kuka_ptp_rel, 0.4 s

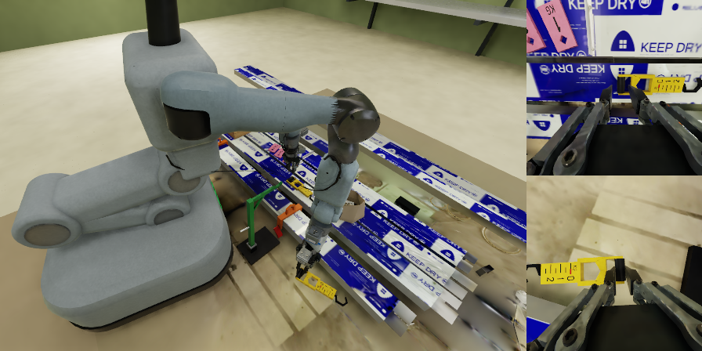R joints 22 69 -145 82 -55 29 1, 235 -390 72, -37 -22 -90, -54 84 2, 18. L joints 31 -72 27 -84 -116 24 -84, 438 56 138, 12 4 -99, 28 -96 0, 29. Camera -43 -671 973, 29 64 -71, 91 -41 0

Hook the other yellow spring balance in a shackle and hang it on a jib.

R: GRIP(0.1)
L: PTP_REL {A1 4.34, A2 1.93, A3 9.27, A4 -3.61, A5 16.87, A6 -12.39, A7 8.12}
L: GRIP(28.4)
